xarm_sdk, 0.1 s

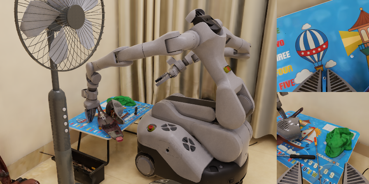R 418 -230 197, 63 47 -61, 60 -80 0, 80. L 636 263 17, 21 -4 -98, -20 -98 0, 8. Camera -689 1515 875, 56 -76 -34, -81 -59 0
right.set_servo_cartesian([417.6, -229.8, 196.8, -180.0, -52.1, 36.6])
right.set_gripper_position(564)
left.set_servo_cartesian([635.7, 263.1, 17.2, 179.9, -12.2, -11.5])
left.set_gripper_position(57)

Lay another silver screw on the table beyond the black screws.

right.set_servo_cartesian([417.5, -229.7, 196.5, -179.9, -52.1, 36.5])
right.set_gripper_position(570)
left.set_servo_cartesian([634.3, 261.8, 16.2, 180.1, -11.8, -11.3])
left.set_gripper_position(15)
